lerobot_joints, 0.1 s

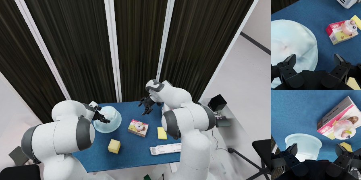R joints 12 24 -5 -110 48 117 5, 569 -50 159, -17 61 -77, -95 -30 -3, 85. L joints 2 4 8 -142 -62 137 56, 490 228 148, 23 -57 -79, -69 -67 27, 85. Camera -111 20 1106, 69 -2 -72, -1 -100 2
{"right_j1.pos": 11.9, "right_j2.pos": 24.1, "right_j3.pos": -5.3, "right_j4.pos": -109.8, "right_j5.pos": 47.6, "right_j6.pos": 116.6, "right_j7.pos": 4.6, "right_grip.pos": 100, "left_j1.pos": 1.6, "left_j2.pos": 3.8, "left_j3.pos": 7.6, "left_j4.pos": -142.3, "left_j5.pos": -62.3, "left_j6.pos": 136.6, "left_j7.pos": 55.7, "left_grip.pos": 100}

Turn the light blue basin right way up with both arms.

{"right_j1.pos": 11.1, "right_j2.pos": 31.9, "right_j3.pos": -2.5, "right_j4.pos": -101.0, "right_j5.pos": 51.4, "right_j6.pos": 114.6, "right_j7.pos": 2.4, "right_grip.pos": 100, "left_j1.pos": 6.4, "left_j2.pos": 8.1, "left_j3.pos": 11.2, "left_j4.pos": -138.1, "left_j5.pos": -62.8, "left_j6.pos": 128.8, "left_j7.pos": 66.1, "left_grip.pos": 99}
